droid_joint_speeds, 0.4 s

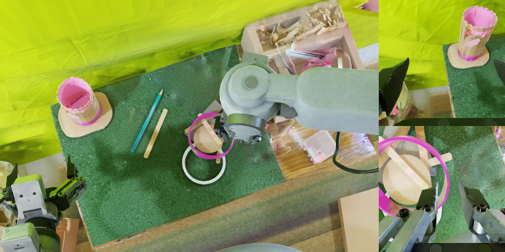R joints 8 43 -57 109 160 3 81, 376 -148 43, 0 0 -100, -51 -86 0, 24. L joints 81 -40 -20 -138 -59 31 -39, 429 212 158, 83 -11 -55, -14 -99 -1, 92. Camera 171 21 1087, 24 -8 -97, -33 -95 0

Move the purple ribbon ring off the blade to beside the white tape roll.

[0.00, 0.01, -0.07, -0.03, -0.02, 0.00, -0.06, 0.74, 0.00, 0.00, 0.00, 0.00, 0.00, 0.00, 0.00, 0.00]
